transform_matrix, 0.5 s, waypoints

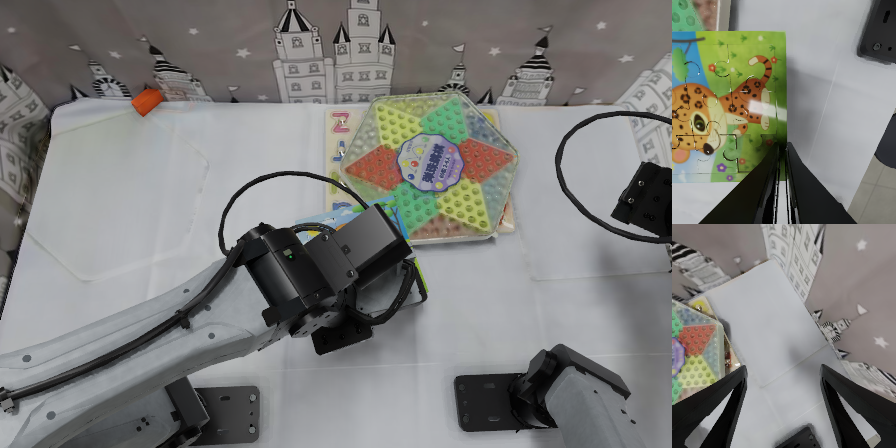R 206 -361 170, 43 -26 -86, -51 -86 0, 76. L 118 9 88, 6 -26 -96, -97 -25 1, 10. Camera 10 38 684, 35 -3 -94, -4 -100 1
right matrix: 0.744 -0.510 0.432 0.206 -0.439 -0.860 -0.260 -0.361 0.504 0.004 -0.864 0.170; gripper: 0.076
left matrix: 0.243 -0.968 0.058 0.118 -0.932 -0.249 -0.264 0.009 0.270 0.010 -0.963 0.088; gripper: 0.010

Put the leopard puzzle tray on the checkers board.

right matrix: 0.744 -0.509 0.432 0.206 -0.438 -0.861 -0.260 -0.361 0.504 0.004 -0.864 0.170; gripper: 0.075
left matrix: -0.084 -0.996 -0.042 0.252 -0.952 0.092 -0.291 -0.064 0.294 0.015 -0.956 0.096; gripper: 0.000
